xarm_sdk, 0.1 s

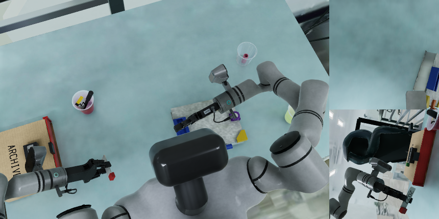R 237 -69 161, -16 98 -11, 21 -7 -97, 37. L 201 187 114, 4 -81 -58, 31 -54 78, 25. Camera -68 83 1194, 34 -12 -93, -32 -95 0
right.set_servo_cartesian([236.7, -68.6, 161.2, -96.3, -11.2, 10.8])
right.set_gripper_position(491)
left.set_servo_cartesian([200.6, 187.2, 113.5, 126.5, 13.1, 12.4])
left.set_gripper_position(330)

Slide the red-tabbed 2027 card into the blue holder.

right.set_servo_cartesian([234.8, -59.8, 161.5, -93.9, -8.5, 10.4])
right.set_gripper_position(474)
left.set_servo_cartesian([223.1, 125.8, 131.3, 112.6, 7.4, 5.8])
left.set_gripper_position(0)
